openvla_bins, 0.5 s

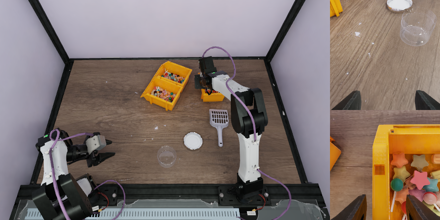R 189 -140 1126, -2 -7 100, 100 -3 2, 34. L -213 150 859, 81 -1 58, 36 80 -49, 46. Camera 945, -1 -52 -85

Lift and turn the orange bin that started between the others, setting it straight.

128 128 128 128 128 128 101 128 128 128 128 128 128 132
